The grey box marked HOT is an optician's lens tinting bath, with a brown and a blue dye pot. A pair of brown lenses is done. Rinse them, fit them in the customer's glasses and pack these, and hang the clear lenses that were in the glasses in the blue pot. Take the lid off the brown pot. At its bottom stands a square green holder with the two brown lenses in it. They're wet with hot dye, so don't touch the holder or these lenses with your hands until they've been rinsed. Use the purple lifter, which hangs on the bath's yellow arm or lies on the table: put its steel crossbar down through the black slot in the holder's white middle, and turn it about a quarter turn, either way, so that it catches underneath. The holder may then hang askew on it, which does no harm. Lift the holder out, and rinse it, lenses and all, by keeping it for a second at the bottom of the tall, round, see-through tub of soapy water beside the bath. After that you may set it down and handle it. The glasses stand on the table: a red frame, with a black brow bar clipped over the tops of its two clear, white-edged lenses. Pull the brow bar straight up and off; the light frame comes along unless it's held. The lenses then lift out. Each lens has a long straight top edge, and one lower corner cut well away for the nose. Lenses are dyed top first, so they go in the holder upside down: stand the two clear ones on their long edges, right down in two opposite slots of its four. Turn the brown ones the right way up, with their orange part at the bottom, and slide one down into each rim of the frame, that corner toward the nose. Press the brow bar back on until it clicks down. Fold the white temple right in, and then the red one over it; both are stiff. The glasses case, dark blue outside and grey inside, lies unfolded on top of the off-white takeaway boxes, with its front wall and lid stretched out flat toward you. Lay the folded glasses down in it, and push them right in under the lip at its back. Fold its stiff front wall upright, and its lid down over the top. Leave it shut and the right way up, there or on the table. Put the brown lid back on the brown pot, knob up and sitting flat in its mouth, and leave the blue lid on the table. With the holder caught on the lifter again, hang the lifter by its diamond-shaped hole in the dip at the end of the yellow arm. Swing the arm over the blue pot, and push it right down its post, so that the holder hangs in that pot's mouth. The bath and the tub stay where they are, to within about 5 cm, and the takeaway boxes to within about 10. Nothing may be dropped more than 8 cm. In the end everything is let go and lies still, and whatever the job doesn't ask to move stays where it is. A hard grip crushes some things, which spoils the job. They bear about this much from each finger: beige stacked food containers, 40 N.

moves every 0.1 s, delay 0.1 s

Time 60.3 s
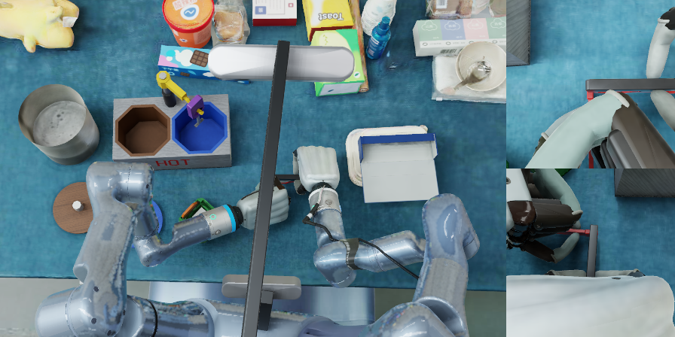C573 R524829350453588498494500600010e582754304 L507835344502588547600499498003e448750325

R500490501
R500486505
R502483509
R503488522
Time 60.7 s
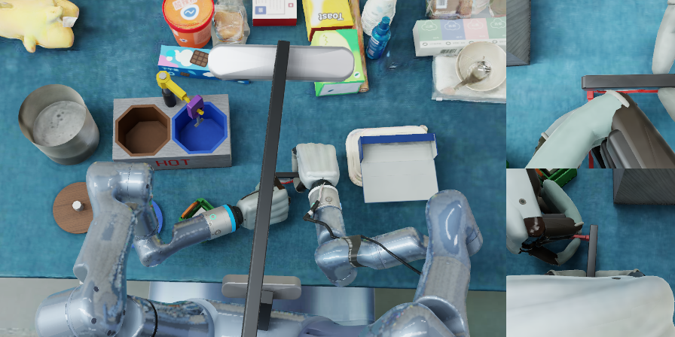C573 R523824351453588497494500600010e583752305 L507835344502588547600499498003e448750325

R503496531
R503508529
R501516521
R500514510
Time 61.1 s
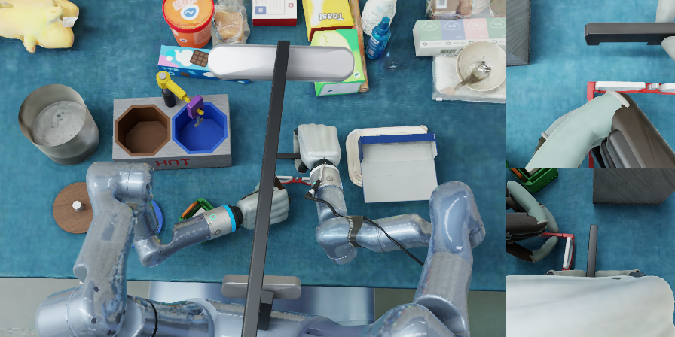C573 R524826362453588498495500600010e583749307 L507835344502588547600499498003e448750325

R500513503
R501514501
R502515500
R501511500
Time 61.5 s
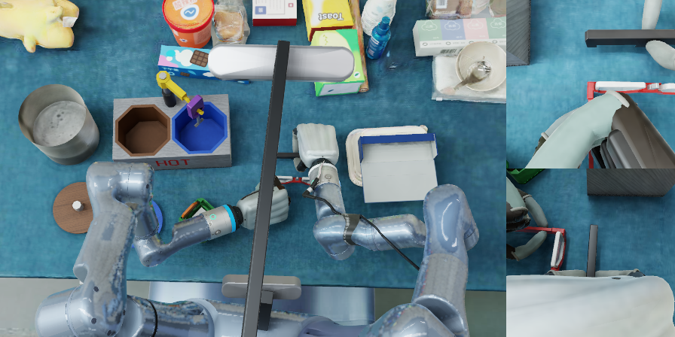C573 R524831363453588498494500600010e581751306 L507835344502588547600499498003e448750325

R501509500
R501508500
R502508500
R501507500
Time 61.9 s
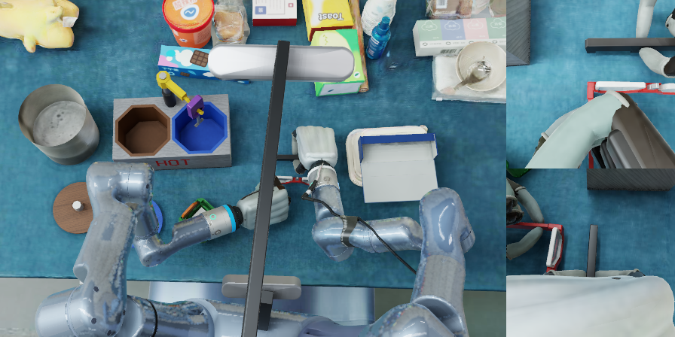C573 R524834363453588498494500600010e580753305 L507835344502588547600499498003e448750325

R501507500
R501506500
R502503500
R502501500
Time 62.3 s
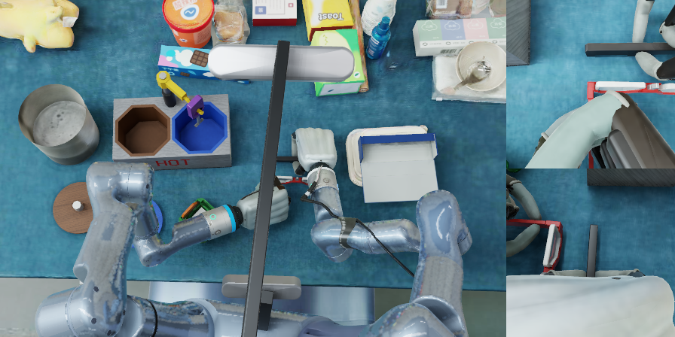C573 R524836363453588498494500600010e579754305 L507835344502588547600499498003e448750325

R502500501500501500527
R502500501500501500527
R501500501500501500518
R501501500500501500505
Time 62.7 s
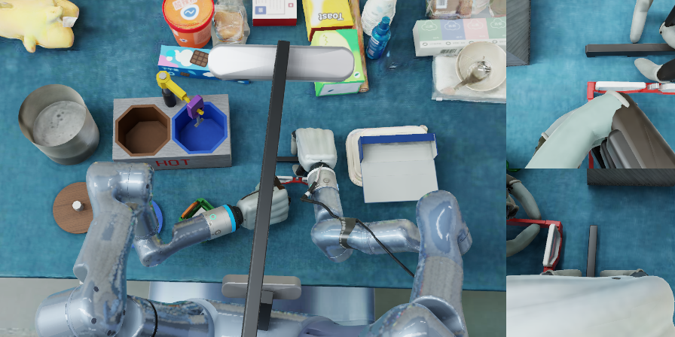C573 R524836363453588498495500600026e579755305 L507835344502588547600499498003e448750325

R501501500
hold
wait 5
R500487500 L500500500500500500526
R500474500 L500500500500500500526
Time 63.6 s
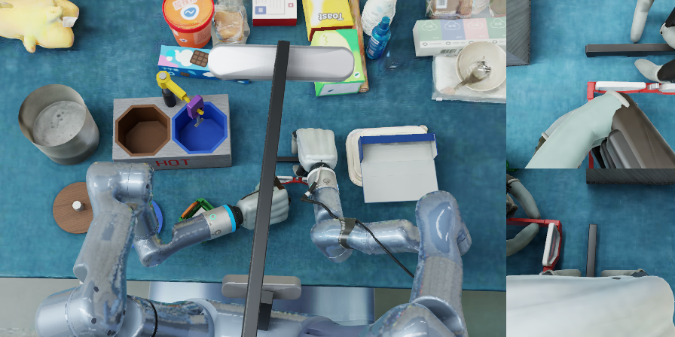C573 R524835362453588497495500600027e580753305 L507835344502588547600499498007e448750325

R501467501 L500500500500500500517
R502468500 L500500500500500500505
R513479483500500501496 L500490500
R524489467501500503500 L500481500
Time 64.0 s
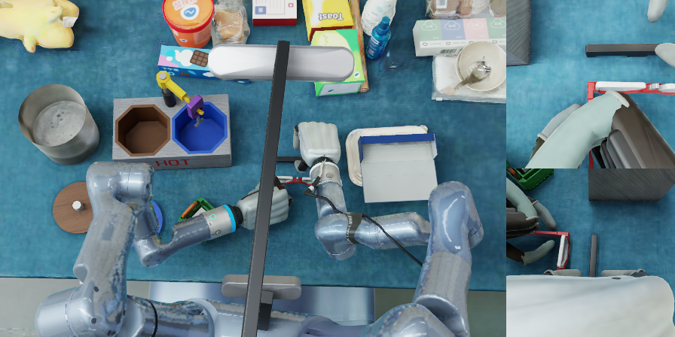C573 R525823360452588498495499600027e585749306 L507834343502589546600500497020e447748326

R525499467 L498475504497499500500e491475512
R517500478 L494475504493498500500e489469513
R507499490 L488476504486496499500
R503499497 L485477502479494498500
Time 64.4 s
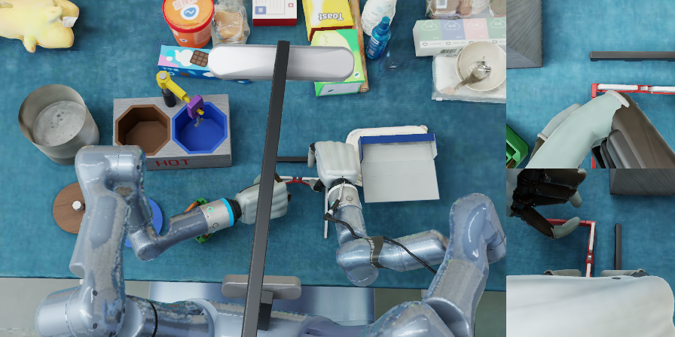C573 R532823350451587498496499600027e592749301 L504825343501594533600499501020e444736330

L483476505479494499500
L482476504479494499500
L486482504485496500500
L489488504491498501500
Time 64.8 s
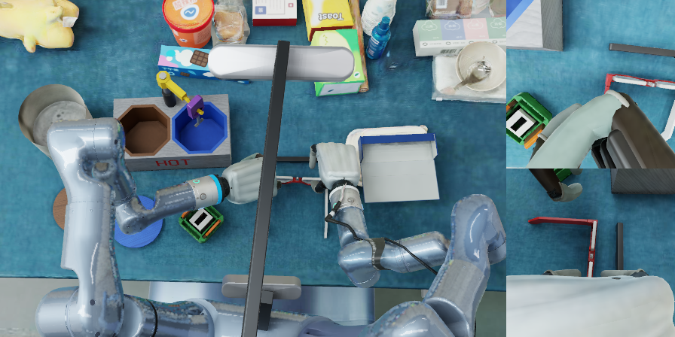C573 R532823350451587499495499600027e592749301 L498816345501600504599498511020e440719332

L495495500495500501500
L497499501
hold
L498500501
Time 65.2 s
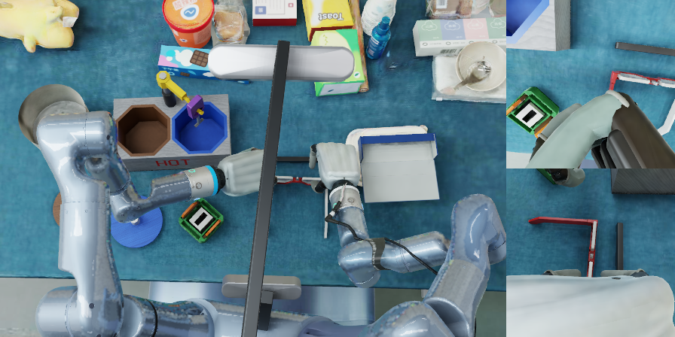C573 R532823350451587499495499600027e592749301 L497815345501600499599500511020e439714332

hold
hold
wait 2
R500507499500501501500 L501497500494495499500
R500514498500502501500 L503493499488491498500
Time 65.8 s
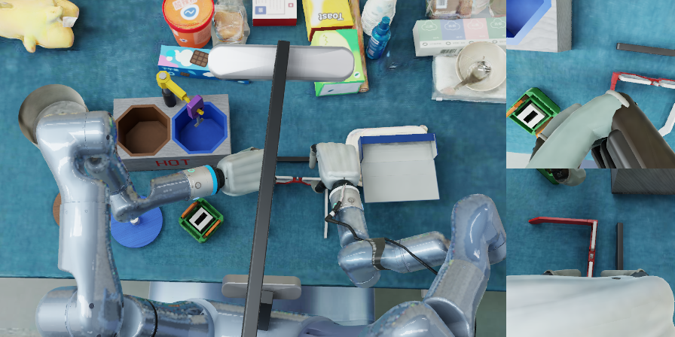C573 R532823350450587499496498600027e592750301 L496815344501600495599500514020e439712332

R500517497 L505487500483486497500
R498515499 L505485499478483497500
R499515500 L506484499477483498500
R499515499 L505485499478483498500
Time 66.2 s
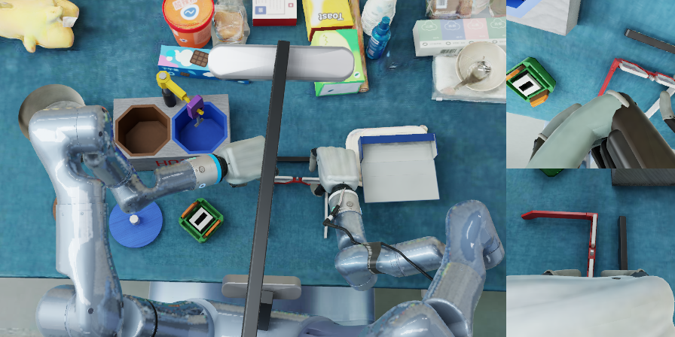C573 R533830350450587500497499600027e591753299 L498809343508594466593504535020e439703330

R499510499 L505485498477483498500
R499504499 L505485498477483498500
R499500500499500500474 L505484500478483498500
R499500500499500500474 L505485499477483497500
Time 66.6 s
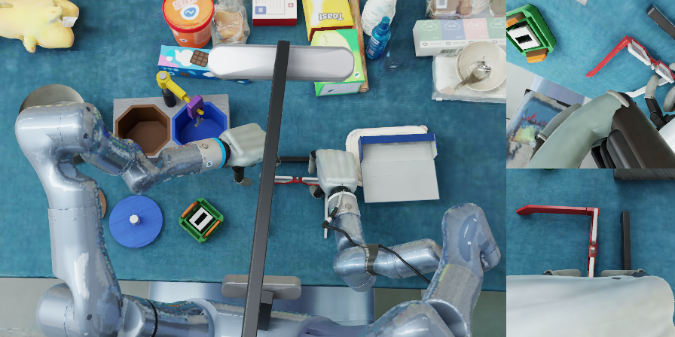C573 R533832349450587499497499600006e590754299 L501803342524576440582518555020e437695327

L503489499483488498500
L500494499489492500500
L501497499495496500500
hold
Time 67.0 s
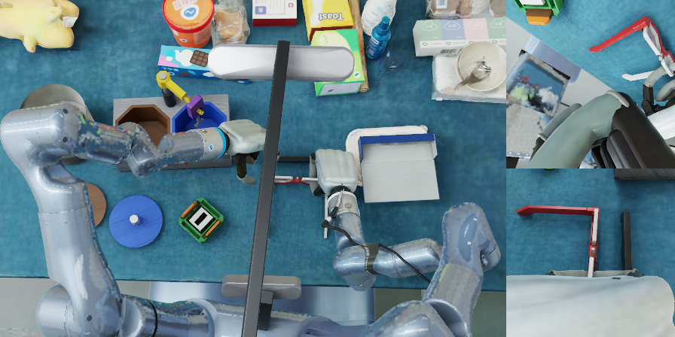C573 R532832350450587499497500600004e590754299 L502800341533564431574528561020e433693326

hold
hold
R500494500 L501498502499496493500
R500487500 L501497503497492487500
R501481500 L500497504495487481500
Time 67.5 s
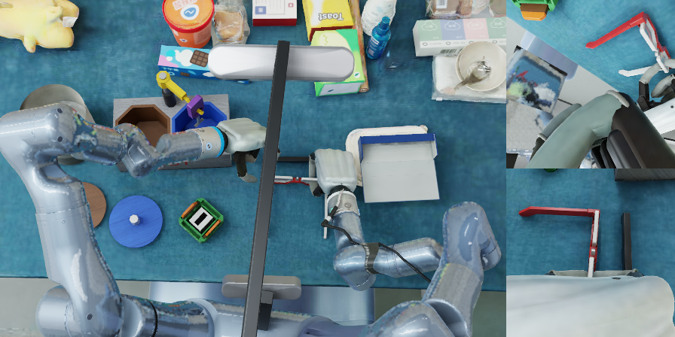C573 R532830349450587498497500600004e591753299 L502799342543559432572522565020e428697326

R502481501 L501496504495485477500
R499472501501501507500 L500496505495483475500
R496463501501501513500 L500496505495483475500
R495465501501500522500 L501495506494483475500
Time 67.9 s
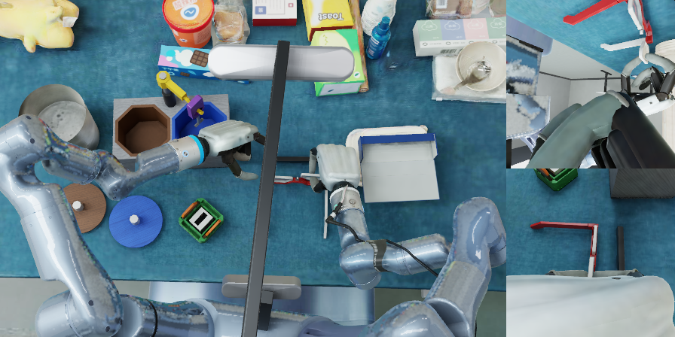C573 R531819349442581499498499600004e596748298 L502797344574534442560506579020e415714325

R493472501501499528500 L501495506494483475500
R495477499501499529500 L501494506495483475500
R494478499501499529500 L501495505495483475500
R493478499501499529500 L501494505495483475500
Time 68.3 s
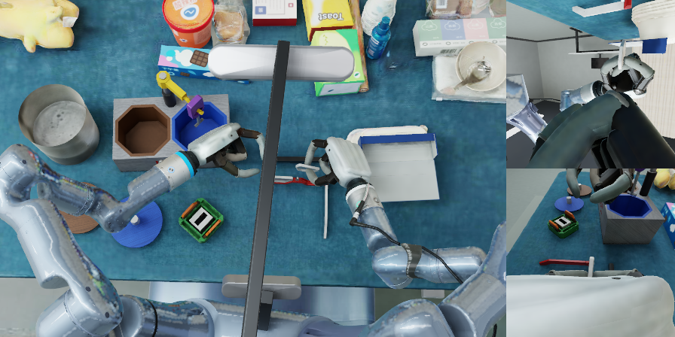C573 R527807350412548501499496600004e607745287 L503795347592500460540496592020e408735320

R492479499501499528500 L501494505495483475500
R491479499501499529500 L502494505495483475500
R491479498502499529500 L502495505495483475500
R491480498502499528500 L501495503496487481500
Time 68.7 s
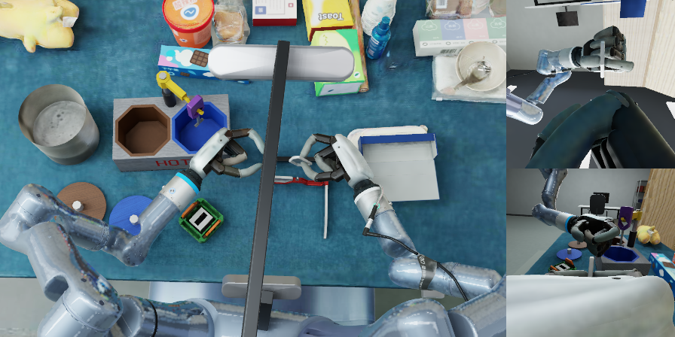C573 R523797350400504502502494600004e609751277 L503793350592465484514494599020e409755311

R489480498502499528500 L501496502498491487500
R485483498502499524500 L500497502499496493500
R480487497502499519500
R481493498501500510500
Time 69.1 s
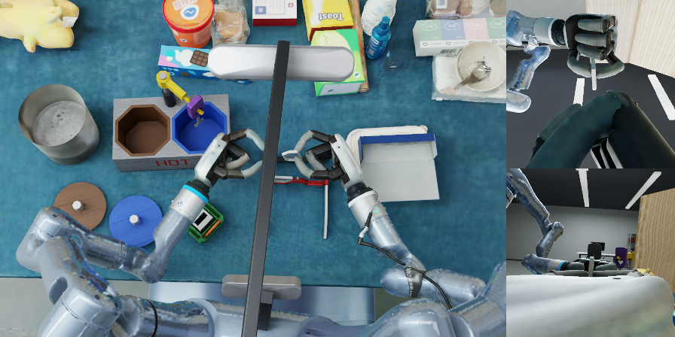C573 R518790350405468501503493600004e604758275 L504792350588454492507496600020e413764306

R485499498
R493500500
R497499500
hold
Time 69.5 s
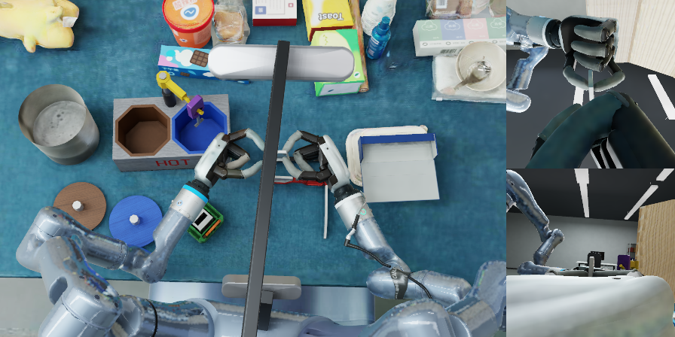C573 R514790350406467501504493600004e600762276 L504792350588454492507496600020e413764306

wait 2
L507499500
L514497500
L519496499500501501500
L519496500
